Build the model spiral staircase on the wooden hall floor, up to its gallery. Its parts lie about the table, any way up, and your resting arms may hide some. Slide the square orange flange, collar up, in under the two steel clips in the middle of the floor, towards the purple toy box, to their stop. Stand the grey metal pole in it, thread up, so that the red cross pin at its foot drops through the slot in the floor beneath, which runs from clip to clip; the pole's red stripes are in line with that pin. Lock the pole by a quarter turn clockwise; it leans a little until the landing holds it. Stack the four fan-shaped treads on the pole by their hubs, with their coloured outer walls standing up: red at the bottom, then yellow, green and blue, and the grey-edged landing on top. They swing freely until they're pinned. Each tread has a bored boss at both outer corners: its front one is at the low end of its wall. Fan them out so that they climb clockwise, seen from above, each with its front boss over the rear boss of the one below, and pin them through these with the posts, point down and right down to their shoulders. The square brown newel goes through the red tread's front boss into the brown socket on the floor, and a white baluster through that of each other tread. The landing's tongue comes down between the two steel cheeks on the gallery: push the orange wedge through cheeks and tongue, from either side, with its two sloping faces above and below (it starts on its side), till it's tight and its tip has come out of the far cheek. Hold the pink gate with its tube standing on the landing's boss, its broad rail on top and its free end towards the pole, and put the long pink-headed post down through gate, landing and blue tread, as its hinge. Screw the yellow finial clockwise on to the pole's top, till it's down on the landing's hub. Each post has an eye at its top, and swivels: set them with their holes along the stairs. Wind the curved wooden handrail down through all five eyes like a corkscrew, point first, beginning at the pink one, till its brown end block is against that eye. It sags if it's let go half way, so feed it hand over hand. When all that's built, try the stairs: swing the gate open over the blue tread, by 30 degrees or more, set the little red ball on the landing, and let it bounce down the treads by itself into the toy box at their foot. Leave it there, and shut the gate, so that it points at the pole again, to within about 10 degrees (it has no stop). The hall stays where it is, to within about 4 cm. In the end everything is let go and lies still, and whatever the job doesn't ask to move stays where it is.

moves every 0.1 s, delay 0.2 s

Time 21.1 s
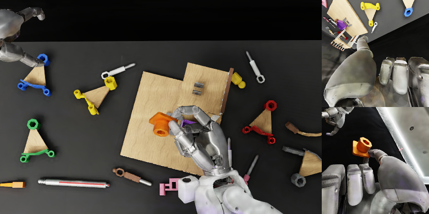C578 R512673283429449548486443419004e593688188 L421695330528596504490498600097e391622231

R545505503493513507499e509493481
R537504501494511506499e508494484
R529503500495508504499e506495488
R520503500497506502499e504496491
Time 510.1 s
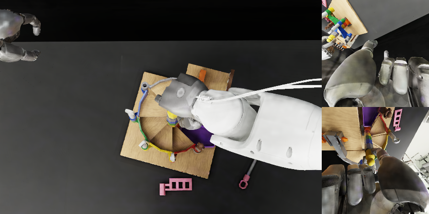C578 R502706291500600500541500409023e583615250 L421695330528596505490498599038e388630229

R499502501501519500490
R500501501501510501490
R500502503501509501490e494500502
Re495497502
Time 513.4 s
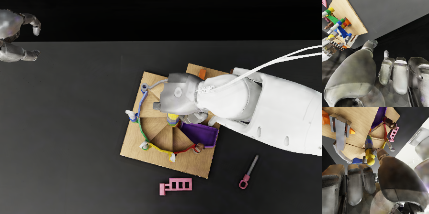C578 R502706291500600501583501445024e581613251 L421695330528596505490498599038e388630229

R500500500500500500479
R500500500500500500479
hold
hold
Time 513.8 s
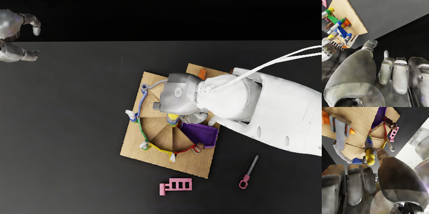C578 R502706291500600501583501445024e581613251 L421695330528596505490498599038e388630229

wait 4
R500500500500508500490
R500500500500516500490
R501500500500524501490
R501500500500529501490
R501501499499530500490
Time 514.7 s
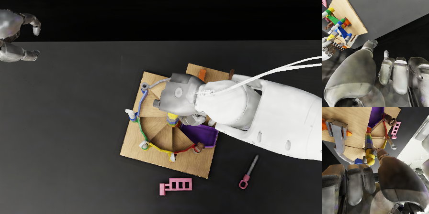C578 R502706291499600502568502427024e582613251 L421695330528596505490498599038e388630229

R500501499499530500490
R500503500500525500490
R500503500500520500490
R500501500500510500490
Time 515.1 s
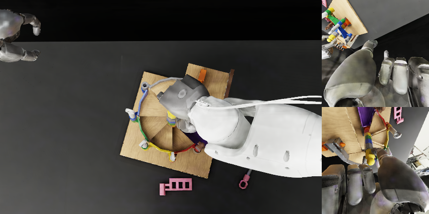C578 R502706291500600501531501405024e583615251 L421695330528596505490498599038e388630229

R500500500500500500490
R500500500500500500490
R500499500
R501499499
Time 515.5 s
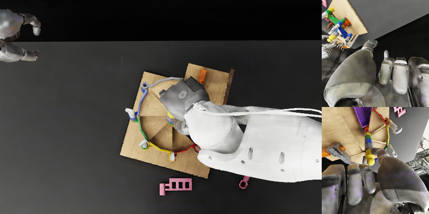C578 R502706291500600501523501403024e583616251 L421695330528596505490498599038e388630229

R501499499
hold
hold
hold
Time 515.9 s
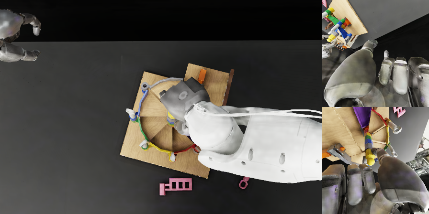C578 R502706291500600501523501403024e583616251 L421695330528596505490498599038e388630229

R500499500500500500514
R500499500500500500514
R500499500500500500511
hold
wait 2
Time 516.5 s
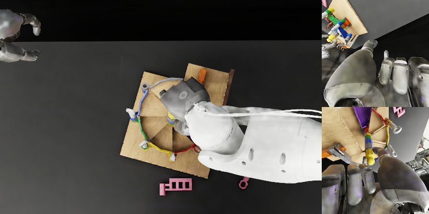C578 R502706291500600501523501403032e583616251 L421695330528596505490498599038e388630229

hold
R500500500500488500500
R500501500500476500500
R501500501500465499500
R501500500500456499500
R501500500500463500500
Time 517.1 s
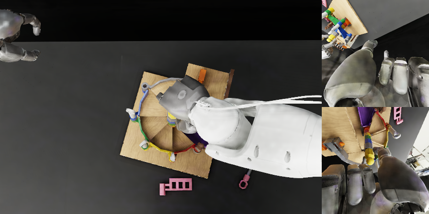C578 R502706290500600501562501422032e583614251 L421695330528596505490498599038e388630229

R500500500500471500500
R500500500500485499487
R500501500500497499487
hold
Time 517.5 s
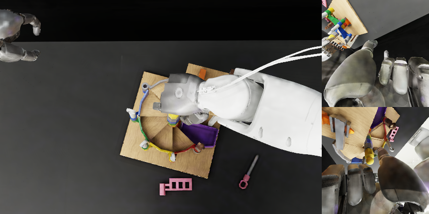C578 R503706290500600501585501447027e581613251 L421695330528596505490498599038e388630229

hold
hold
hold
R500500499500500500479
R500500499500500500479
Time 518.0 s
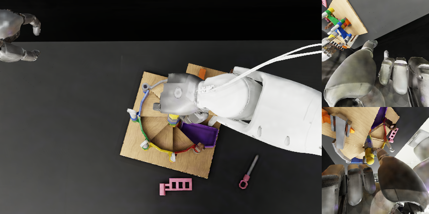C578 R503706290500600501585501447025e581613251 L421695330528596505490498599038e388630229

R500500500500500500479
hold
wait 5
R500500500500509500490
R500500500500517500490
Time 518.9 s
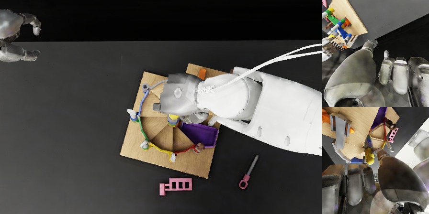C578 R503706290500600501585501447025e581613251 L421695330528596505490498599038e388630229

R501500500500525500490
R501501500500531501490
R500500500500500500490
R500500500500500500490
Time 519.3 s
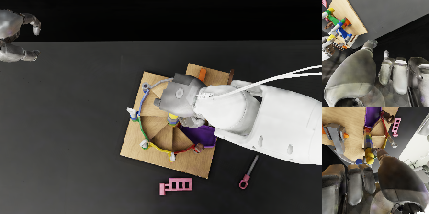C578 R502706290500600501560501420024e583613250 L421695330528596505490498599038e388630229

R500500500500511500490
R501500500500503500490
hold
hold
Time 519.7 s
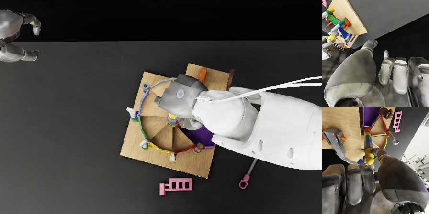C578 R502706290500600501560501420023e584614250 L421695330528596505490498599038e388630229

R500500500500500500515
R500500500500500500515
R500500500500500500512
hold
hold
